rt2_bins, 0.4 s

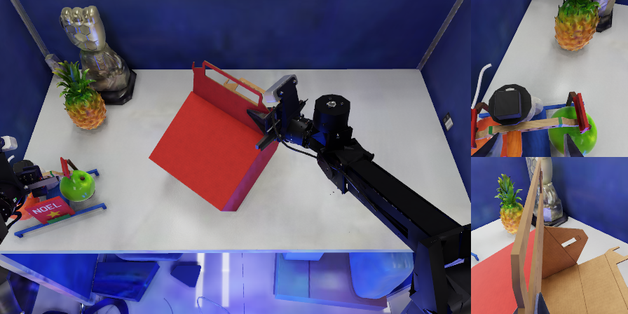R 479 -75 245, 63 75 -21, 74 -65 -14, 3. L 373 394 221, 79 13 -59, 17 -98 1, 42. Camera 4 -4 846, 52 -4 -85, -7 -100 0

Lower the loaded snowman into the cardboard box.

0 118 152 135 105 99 152 255 126 140 122 129 128 144 134
